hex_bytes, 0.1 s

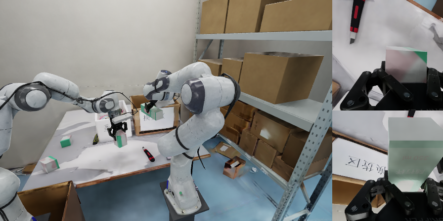R -106 481 1061, -31 87 38, -78 0 -63, 61. L -330 654 968, 12 98 -12, -69 0 -72, 69. Camera 808, 0 41 91, 100 0 0

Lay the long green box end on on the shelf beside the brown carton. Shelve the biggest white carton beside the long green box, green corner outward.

80A7837AC8277F884850F82A7D185C8018037E6AC2
